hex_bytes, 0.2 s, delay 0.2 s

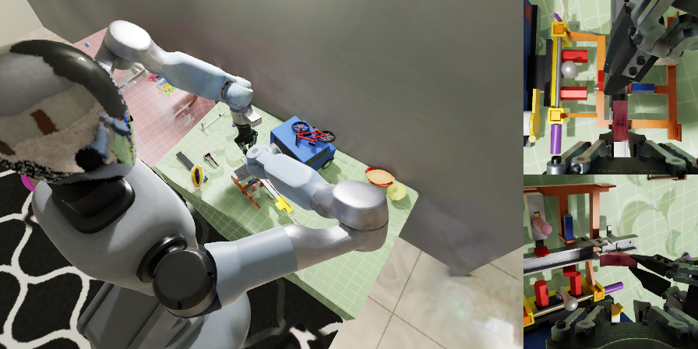R -5 944 694, -2 77 64, -54 -54 64, 23. L -47 994 732, 10 98 -16, -79 -2 -61, 16. Camera 1122, 0 84 55, 100 0 0

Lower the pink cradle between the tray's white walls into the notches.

800800800800800800C877FB80683B800800800FFF
